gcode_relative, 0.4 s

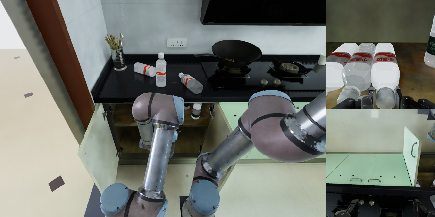R 146 -548 397, 49 -11 -87, 5 99 -10, 88. L 628 -62 -288, 91 1 -42, 1 -100 0, 36. Camera -255 -2 583, 75 -2 -66, -2 -100 1

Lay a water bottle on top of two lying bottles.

T2 G91 G1 X-40.1 Y-0.9 Z14.3 A1.8 B0.7 C-1.4 S45.7
